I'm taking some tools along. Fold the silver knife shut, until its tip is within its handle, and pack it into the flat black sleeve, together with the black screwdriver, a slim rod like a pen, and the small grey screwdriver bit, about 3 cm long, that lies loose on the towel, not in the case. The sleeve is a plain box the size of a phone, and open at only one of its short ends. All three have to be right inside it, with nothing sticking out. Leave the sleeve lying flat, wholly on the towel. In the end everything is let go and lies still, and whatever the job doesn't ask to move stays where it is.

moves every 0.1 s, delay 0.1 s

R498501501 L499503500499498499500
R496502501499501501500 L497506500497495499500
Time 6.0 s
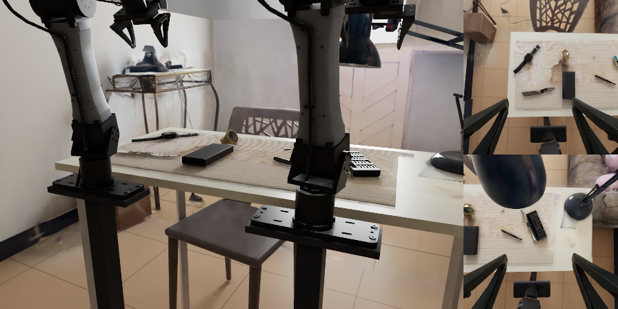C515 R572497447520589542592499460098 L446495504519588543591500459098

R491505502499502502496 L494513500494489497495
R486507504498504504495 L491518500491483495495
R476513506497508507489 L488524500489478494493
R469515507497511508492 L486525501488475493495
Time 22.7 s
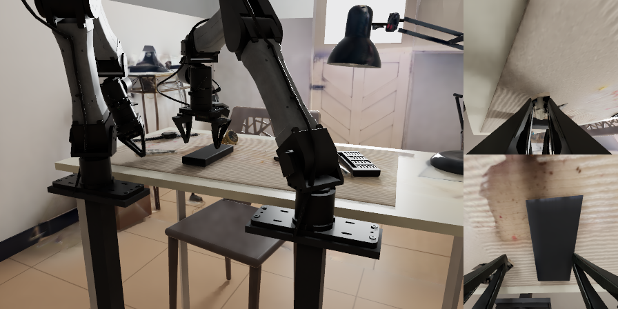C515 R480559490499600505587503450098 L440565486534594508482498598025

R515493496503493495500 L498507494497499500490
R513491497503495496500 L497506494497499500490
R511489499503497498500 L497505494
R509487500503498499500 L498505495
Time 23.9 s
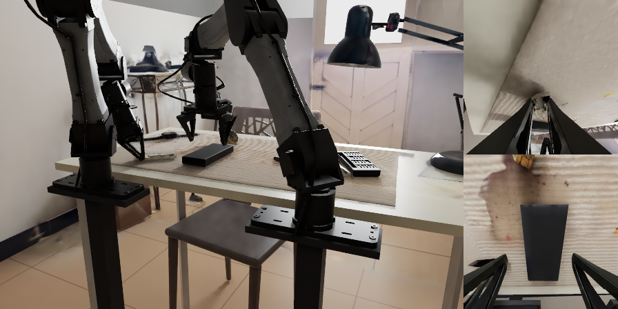C515 R484557489503600508590501457098 L440567485534594506481500598025

R500502499
hold
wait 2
L500500499500500500515
L500500499500500500515
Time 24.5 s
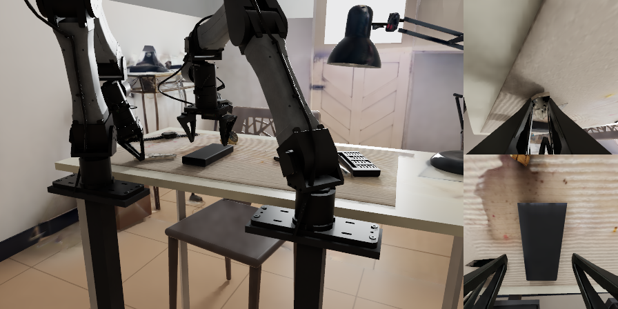C515 R484557489503600507590500457098 L440567484534594506481500598026

L500500499500500500514
hold
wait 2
L499496500
L499493501
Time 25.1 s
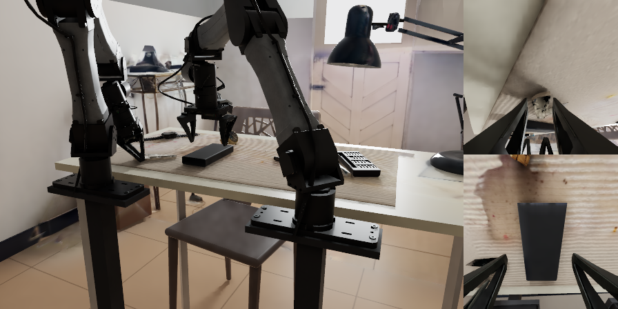C515 R484557489503600507590500457098 L440567484534594506481501598039

L499488502
L499483504
L499475506
L499471506
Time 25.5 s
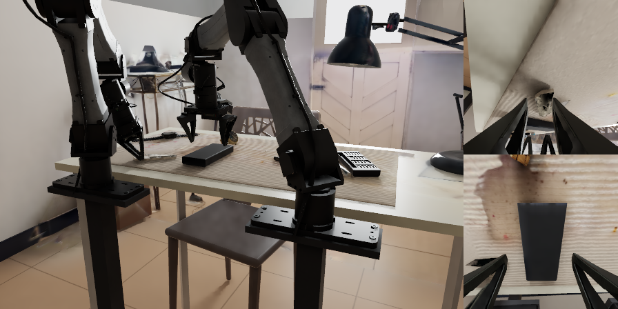C515 R484557489503600507590500457098 L440564483534594505481502598039

L499477504504507501500
L499486502506514501500
L500494501510528503500
L500495502515539504500
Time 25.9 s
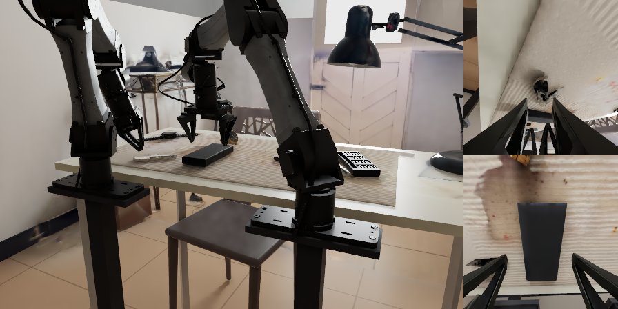C515 R484557489503600507590500457098 L440559484534594505489499599039

L499495504521553505500
L499495505525562506500
L499495505527569506500
L499495506528572506500
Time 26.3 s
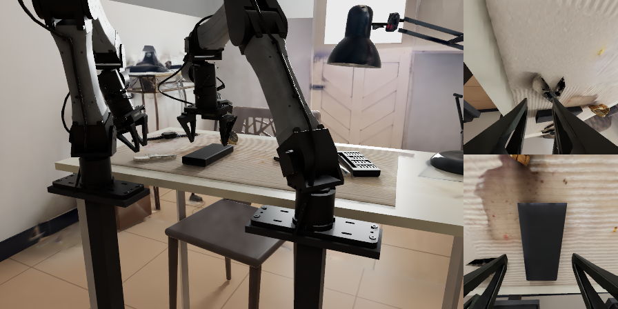C515 R484557489503600507590500457098 L440559483534594504536483592039

L499495506529574506500
L499495507530574506500
L499495508530575506500
L499495508530575506500
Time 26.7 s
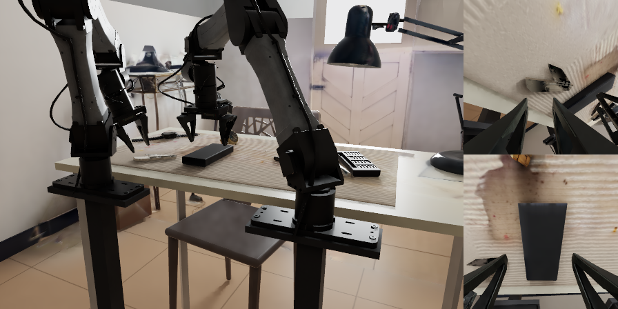C515 R484557489503600507590500457098 L440559483533594504585468541039

L499495508530575506500
L499495508531575506500
L499495509531575506500
L499495509531575506500
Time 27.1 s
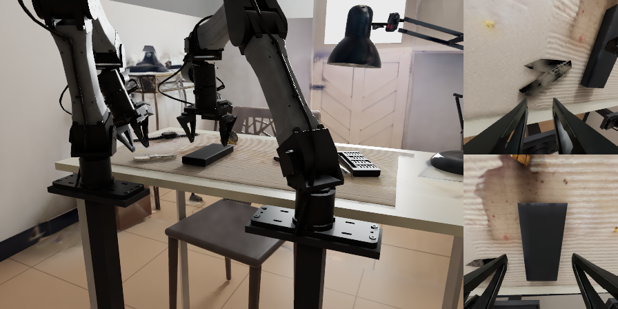C515 R484557489503600507590500457098 L440559483533594504589470467039

L499495509530573506500
L499495509529570506500
L499495509526562505500
L499495509523554505500
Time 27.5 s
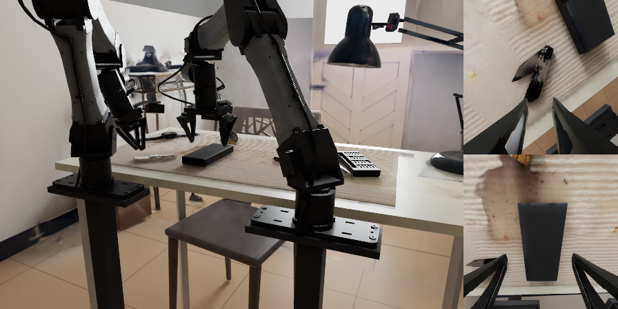C515 R484557489503600507590500457098 L441559482534594504547487413039

L499495509519542504500
L499495509516533503500
L503496512511523496510
L507497515507515490510
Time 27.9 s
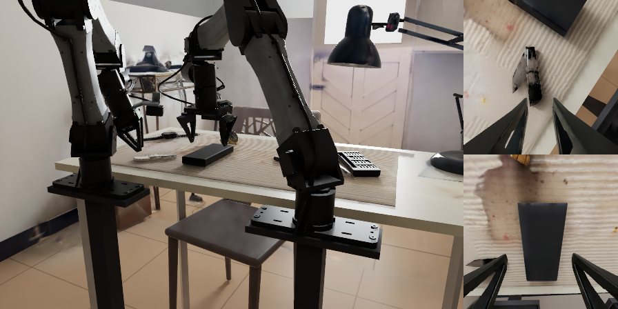C515 R484557489503600507590500457098 L441559482534594504508501400042

L511498517503510484518
L514497519503507482513
L515495519504506482507
L512493517505504486500
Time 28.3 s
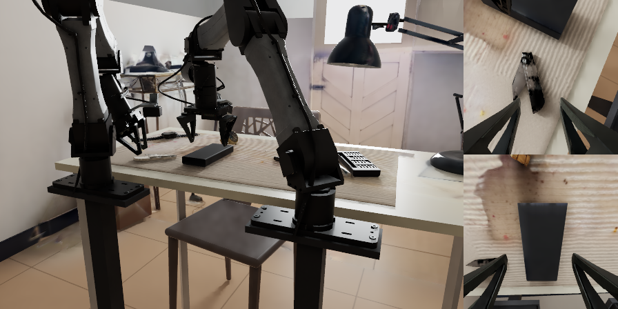C515 R484557489503600507590500457098 L442561483545589498499498400062

L511493516505503487512
L511493516504503487512
L512495516503503486506
L512495516502503485500
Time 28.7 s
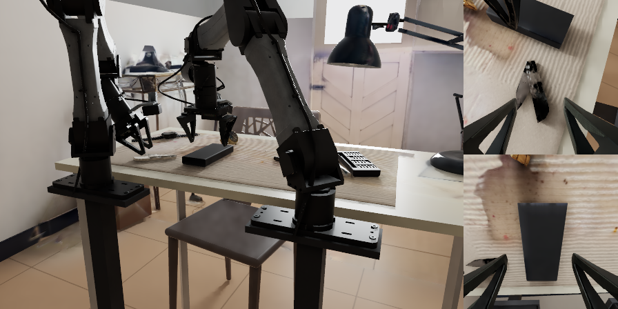C515 R484557489503600507590500457098 L445561485555584496496498400073

L509494514503502489500
L506493512504501492500
L505493509504500495500
L503494509503500496500
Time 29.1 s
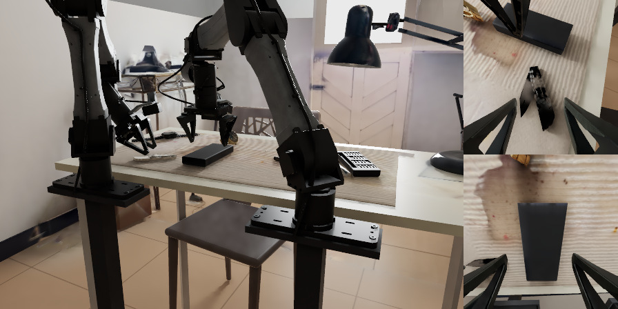C515 R484557489503600507590500457098 L447561487561579495494498400073

L503494508503500496500
L503495508503500497500
L502496506502500497500
L501498504
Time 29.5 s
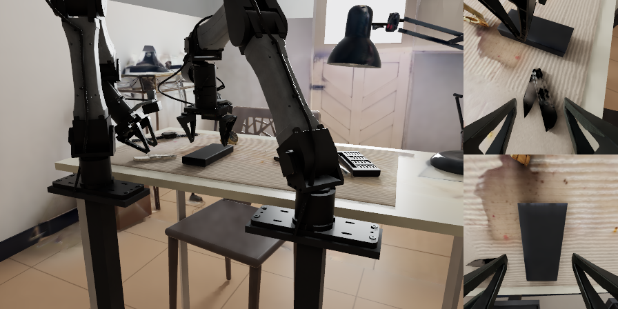C515 R484557489503600507590500457098 L447560488563578496494500400073

L501499503
hold
hold
hold
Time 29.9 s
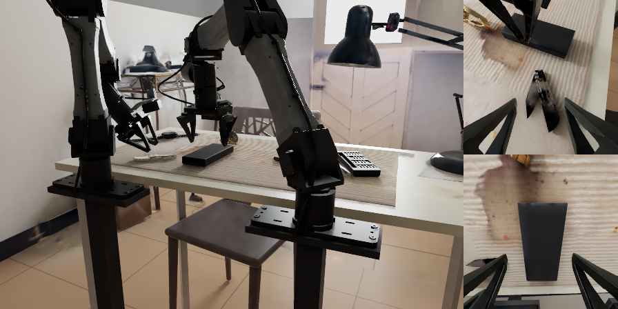C515 R484557489503600507590500457098 L448559489564577497494501400073

hold
R500503500 L501504500
R501507500 L502507500500499501500
R501510501 L503511501
R502514500 L503514500500498501500
R504518499499501499500 L504516498
R505520498 L505516498499498501500
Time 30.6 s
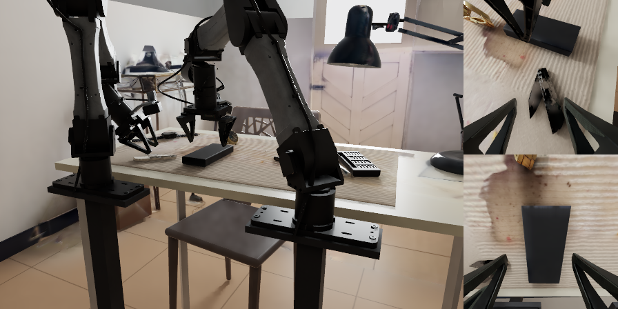C515 R483558490502600509590502457098 L448561490564577499496502400073

R505516498 L505512498
R504514499 L504510497
R504513499 L503510496
R504514498 L503509494
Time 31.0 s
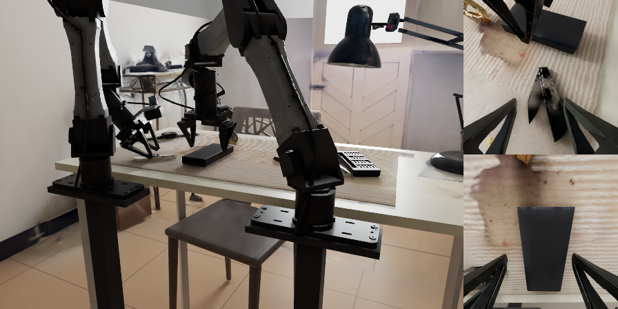C515 R483561491502600509590502457098 L448564491563577500497503400073

R505515496 L503508494
R506516494498500498500 L503506494
R506513495498501498500 L503505495
R505510495 L503504494
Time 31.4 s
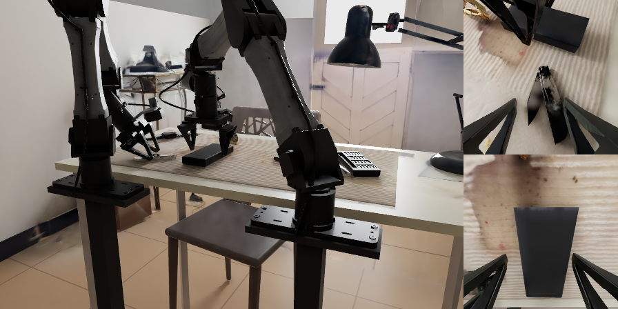C515 R484564490502600508590501456098 L448565491563577501497504400073

R505507497 L503504494497500500500
R505507496 L502504495
R505507496 L501502497
R505507496 L500501498
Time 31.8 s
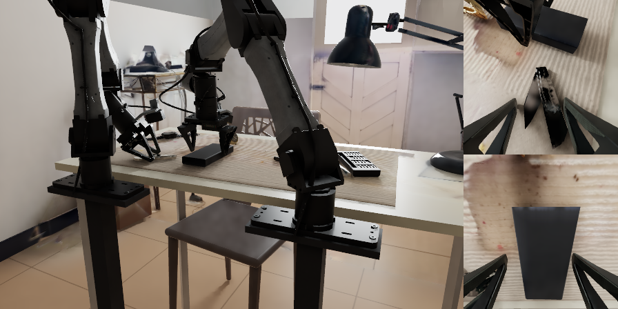C515 R484564490502600508590501456098 L449566490564577499497501400073

R504505497
R503503499
R502502499
R502502499
